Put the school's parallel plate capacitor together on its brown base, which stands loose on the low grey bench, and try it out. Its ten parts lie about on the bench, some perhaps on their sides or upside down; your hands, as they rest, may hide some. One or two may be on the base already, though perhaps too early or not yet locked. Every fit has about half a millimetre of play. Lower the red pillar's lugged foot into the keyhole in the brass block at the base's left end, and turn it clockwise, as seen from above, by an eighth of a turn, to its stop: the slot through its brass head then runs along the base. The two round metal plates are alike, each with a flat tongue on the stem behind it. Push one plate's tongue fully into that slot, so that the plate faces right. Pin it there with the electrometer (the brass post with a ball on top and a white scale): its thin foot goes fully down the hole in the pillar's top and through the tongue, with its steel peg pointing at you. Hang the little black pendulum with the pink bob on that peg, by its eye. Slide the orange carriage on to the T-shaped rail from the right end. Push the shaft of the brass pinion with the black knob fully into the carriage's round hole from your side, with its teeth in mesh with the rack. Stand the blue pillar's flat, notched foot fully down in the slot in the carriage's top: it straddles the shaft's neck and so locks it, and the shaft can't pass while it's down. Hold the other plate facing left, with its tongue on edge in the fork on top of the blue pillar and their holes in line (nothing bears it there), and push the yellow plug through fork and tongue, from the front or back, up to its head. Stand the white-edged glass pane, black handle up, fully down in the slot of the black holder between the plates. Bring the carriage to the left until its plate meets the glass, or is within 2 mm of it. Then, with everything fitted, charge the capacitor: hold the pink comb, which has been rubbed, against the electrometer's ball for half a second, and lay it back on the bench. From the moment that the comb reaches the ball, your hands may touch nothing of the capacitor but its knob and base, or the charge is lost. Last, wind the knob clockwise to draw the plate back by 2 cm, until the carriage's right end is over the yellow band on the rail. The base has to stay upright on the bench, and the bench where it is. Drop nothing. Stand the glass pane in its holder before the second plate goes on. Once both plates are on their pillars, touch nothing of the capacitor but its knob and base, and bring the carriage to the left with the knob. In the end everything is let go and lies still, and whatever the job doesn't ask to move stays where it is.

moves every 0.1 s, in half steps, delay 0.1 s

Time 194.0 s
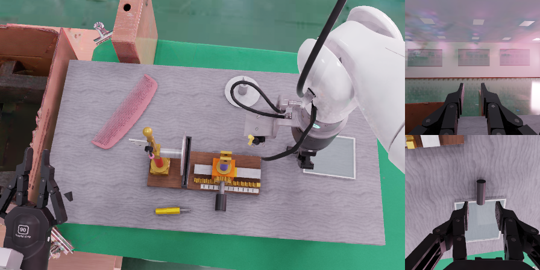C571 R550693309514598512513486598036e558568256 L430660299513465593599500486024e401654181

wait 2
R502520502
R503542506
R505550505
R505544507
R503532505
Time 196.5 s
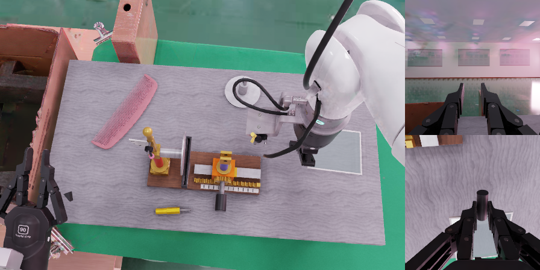C571 R550689310510599512513486598015e560568255 L430660299513465593599500486024e401654181

R469390494503502525490
R461398492504502531490
R455406492505500537490
R453418489505500539490
R451428489505500539490
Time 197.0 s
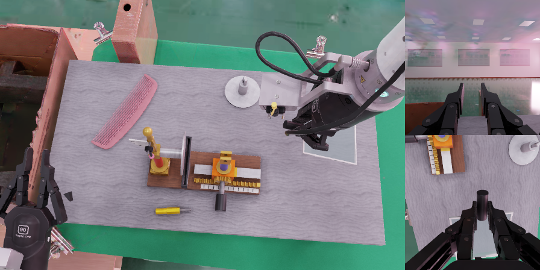C571 R541663309484597516517487598015e574557246 L430660299513465593599500486024e401654181

R449438489503500539490
R449442489503500539490
R449446491505500539490
R449452489504500541490
R449456491504500541490
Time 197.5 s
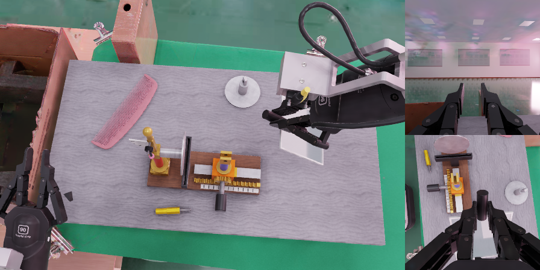C571 R528648307452585519520490597015e590560238 L430660299513465593599500486024e401654181

R451458491505500539490e548536474
R449458491505500539490e544540476
R449462493502500541490
R450468493502500541490
R452470493505500539490
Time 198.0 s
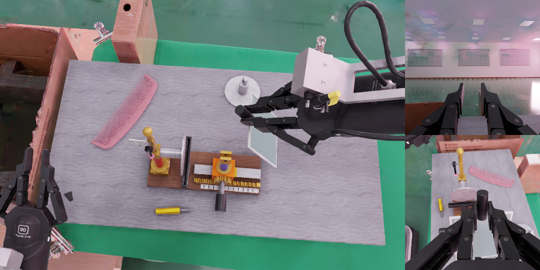C571 R515638304425562521522494597015e602572232 L430660299513465593599500486024e401654181

R451476491505500539490
R451482491502500541490
R453506491502500541490
R452526493503502539490
R462548495500502528490
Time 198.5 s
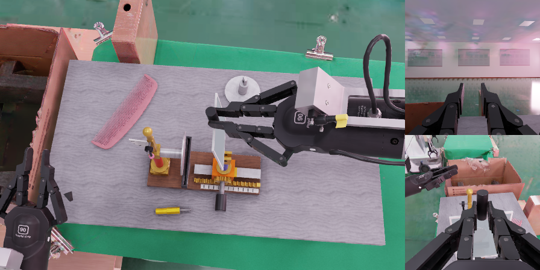C571 R502636302408532523523497597015e607591229 L430660299513465593599500486024e401654181

R474552496499500518490
R480546499500500514490
R482534496498500512490
R488520496499500506490
R488512500
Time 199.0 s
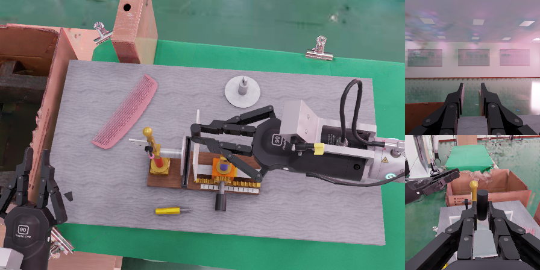C571 R497648301405519523523500597015e604608231 L430660299513465593599500486024e401654181

R486512502
R486514502499500504490
R490510503
R490508501
R490506501
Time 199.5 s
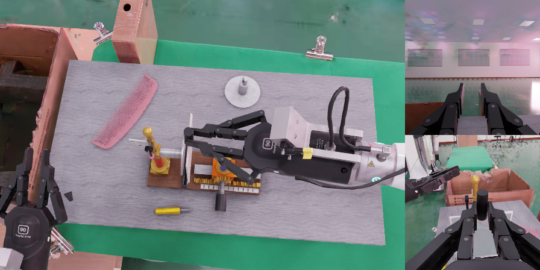C571 R494652301404517523523500597015e602612232 L430660299513465593599500486024e401654181

R492504501
R495502503
R495500503
R496502501
R498502502
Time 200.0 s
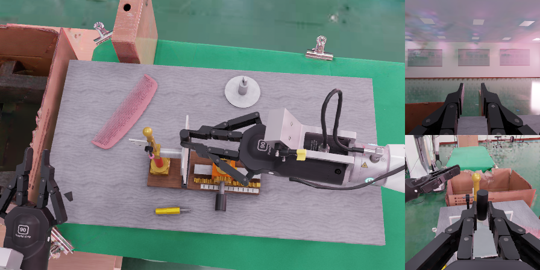C571 R493654301404517523523500597015e601613232 L430660299513465593599500486024e401654181

hold
R499498504
R500496502
R498496500
hold
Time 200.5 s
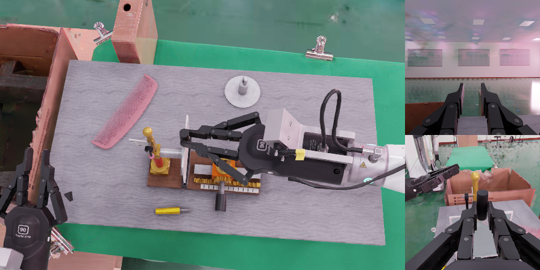C571 R492654302404517523523500597015e600614232 L430660299513465593599500486024e401654181

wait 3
R500502500
R500504500
R502504500
R500504500
hold
R500504500
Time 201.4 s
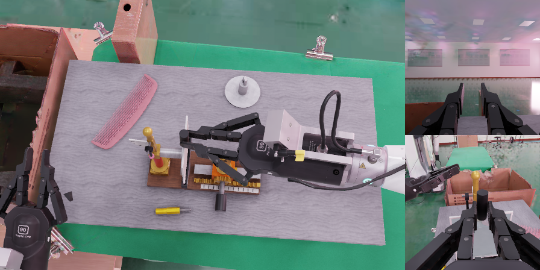C571 R492655301404517523523500597015e600614232 L430660299513465593599500486024e401654181

hold
R500502500
R500502500
R500504500
R500504500
R500504500
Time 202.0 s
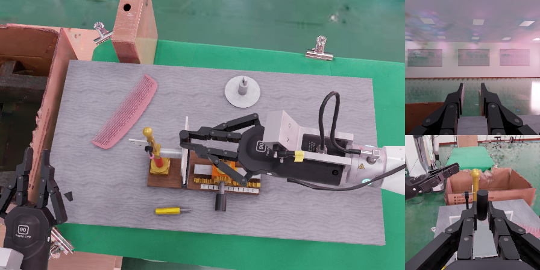C571 R492656302404517523523500597015e600615233 L430660299513465593599500486024e401654181

hold
hold
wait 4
R500506500
R500512500
R500516500
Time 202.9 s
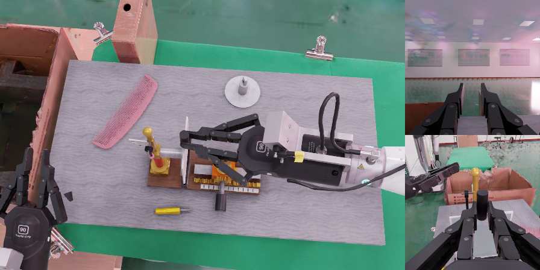C571 R492656302404516523523500597015e599615233 L430660299513465593599500486024e401654181

R500520500
R502524498
R504530499
R504528501
R504528501
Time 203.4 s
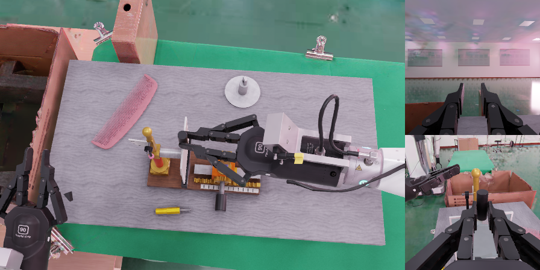C571 R492656302404514523523499597015e598617233 L430660299513465593599500486024e401654181

R506528499499502494490
R506528499499502494490
R508528501
R506520501
hold
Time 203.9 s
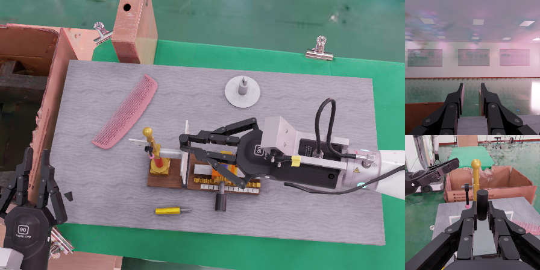C571 R492660301404516523523499597015e598617233 L430660299513465593599500486024e401654181

hold
hold
hold
R502502500498500500520
R502502500498500500520
R500502500500500500517
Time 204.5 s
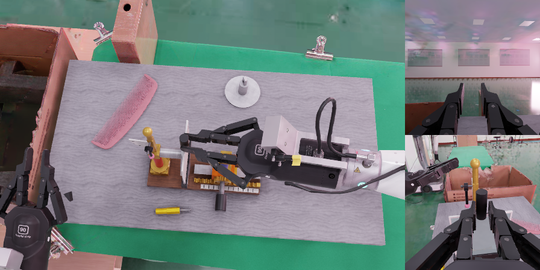C571 R493660302404517523524500597023e598617233 L430660299513465593599500486024e401654181

R496496497500498502505
R496494497
R496494497
R496494497
R498496498
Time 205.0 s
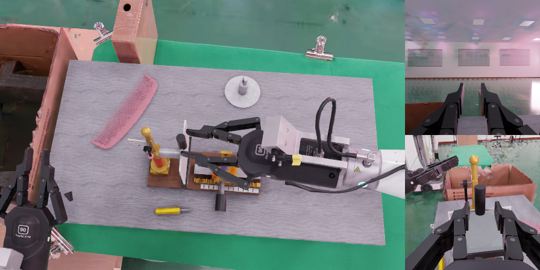C571 R493660301404517523523500597034e597618234 L430660299513465593599500486024e401654181

R502498502
hold
hold
hold
hold
R517488496
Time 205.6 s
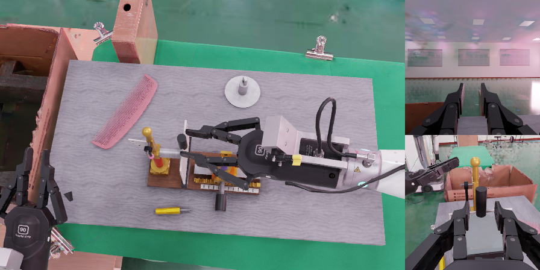C571 R493660301404517523523500597034e598617233 L430660299513465593599500486024e401654181

R533476493
R549472499502504498500
R552476501502508498500
R547496525500522498506
R542512548500532500506
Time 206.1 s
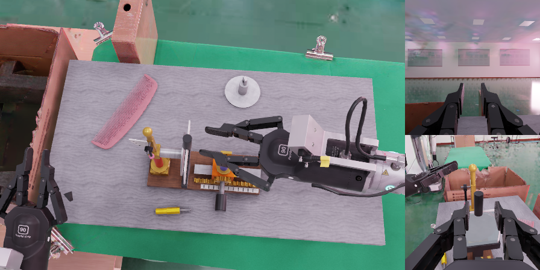C571 R502655301405516527528500596035e603614228 L430660299513465593599500486024e401654181

R541532556500536500500
R539542556498536498500
R524528532498522498500
R524528532498522500500
R528538544500528500500
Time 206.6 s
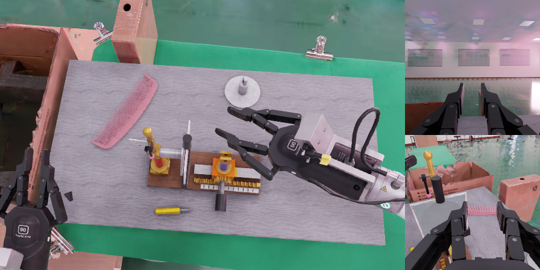C571 R510661313416517551552499586039e611616215 L430660299513465593599500486024e401654181

R524538532498522500500
R524534534498520500500
R528540542500524500500
R523542536498522500500
R522542533498522502500
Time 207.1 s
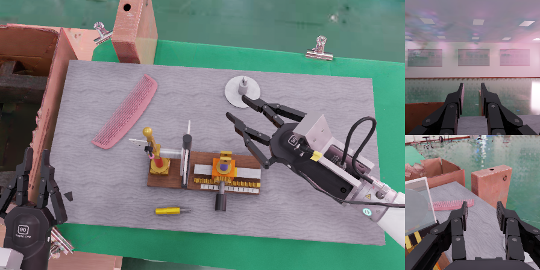C571 R516671323428517567568499573039e610624209 L430660299513465593599500486024e401654181

R526546542500526502500
R523550536496524501500
R520548533498524502500
R522546533500524500500
R518552527496522499500
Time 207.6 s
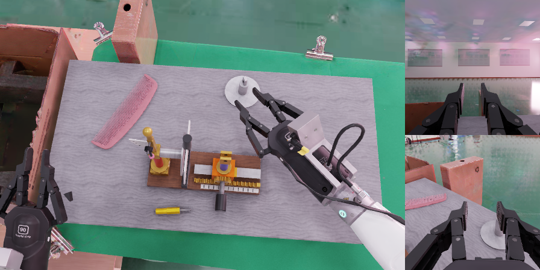C571 R522682332444517581582499557039e603638203 L430660299513465593599500486024e401654181

R512528518498512500500
R507522511500508502500
R512524514500510500500
R509526511498510500500
R507520511500510498500
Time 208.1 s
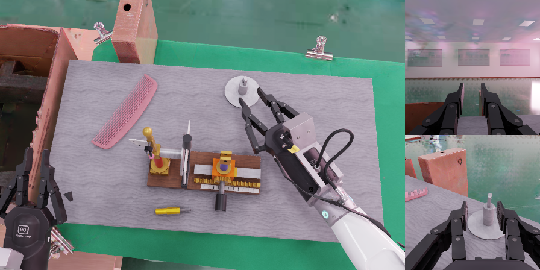C571 R525689337454517587588500547039e595647199 L430660299513465593599500486024e401654181

R507520509500508498500
R503520505498506500500
R507516507500506500500
R505514507500506500500
R503514505
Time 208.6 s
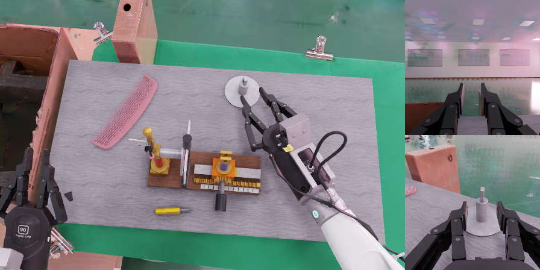C571 R527693339460517590591500541039e589652197 L430660299513465593599500486024e401654181

R502510502500502498500
R502506500
hold
hold
hold
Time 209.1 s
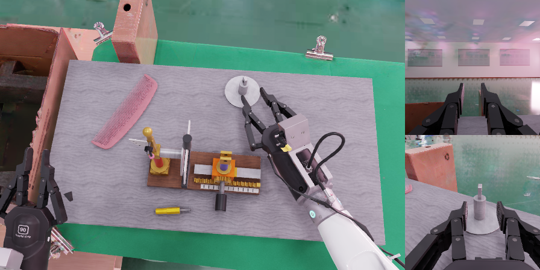C571 R527694340461517591592499539039e586654198 L430660299513465593599500486024e401654181

R492516515
R486528530500496500500
R481524536
R483518534502496500500
R483512524
R490506517
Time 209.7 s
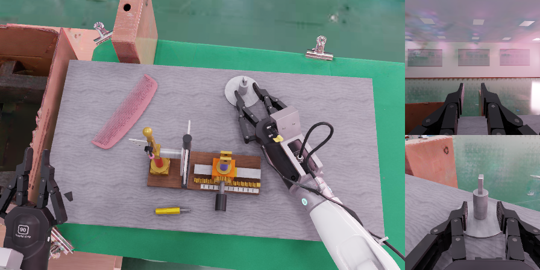C571 R525701346460518590591500541039e582654207 L430660299513465593599500486024e401654181

R493502507500498500460
R498500502500498500460
R502496502502500500474
R502496502502500500481
R498496502500500500481
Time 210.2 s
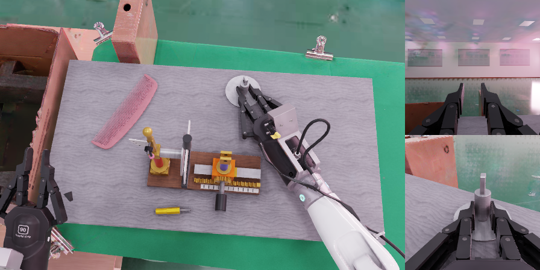C571 R524702348459517589591500542020e581653209 L430660299513465593599500486024e401654181

R498496500500500500481
R500478500
R502464500
R502456502
R502460500
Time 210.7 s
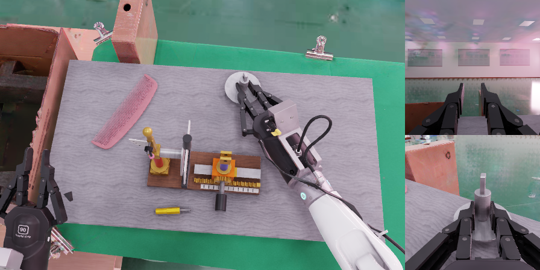C571 R523697348459517589591500542020e583653208 L430660299513465593599500486024e401654181

R502478500
R502494500
hold
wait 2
R497486494508492487490 L515512494493514509500
R495468489515484476490 L532522486486526516500
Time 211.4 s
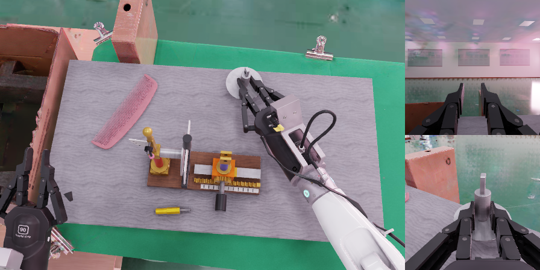C571 R523693348458517589590498543020e586651207 L431661299515466593599501484024e399652181

R493454489520480473490 L535530483483530522507
R491456489522478473490 L535530483483530522507
R492466487520480471490 L534530485483530522505
R494470487518480470490 L535530483481530522500
R492472487518480470490 L535530483483528522500e437420548
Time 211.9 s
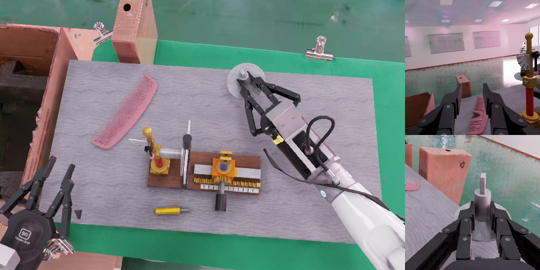C571 R522684344447515584578468555020e594644210 L441667296542485589590512459031e383638185

R494474487518480470490 L533532482483530522500e446422557
R494480487518482470490 L530526490485530522500
R494480487518482470490 L532524488487530522500
R492482485518480470490 L535528483485530522500
R492478487518478470490 L532528484485530522500
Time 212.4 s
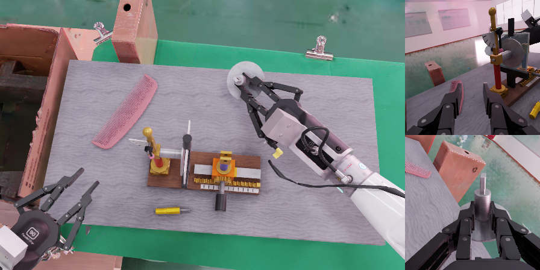C571 R520679341438518576555441559020e600635214 L451675291565507575573518434031e371620195

R494482487518480470490 L532526486487530520500
R496484487518480470490 L532526486487532520500
R492486485518480470490 L532524486487532520500
R494482487518480470490 L530522490489530523500
R492484485518480472490 L530522490489530523500
